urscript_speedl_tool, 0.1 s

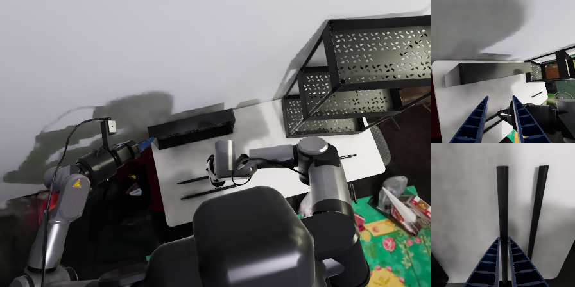R -22 1104 133, -17 98 -4, 22 0 -98, 12. L -226 863 221, 55 60 58, 73 -68 1, 37. Camera 1160, 0 97 24, 100 0 0

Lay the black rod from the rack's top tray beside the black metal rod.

speedl(in_tool([0.009, 0.000, 0.003, 0.00, 0.00, 0.00]), a=5) # right
rq_move(255) # right
speedl(in_tool([0.000, 0.000, 0.000, 0.00, 0.00, 0.00]), a=5) # left
rq_move(165) # left
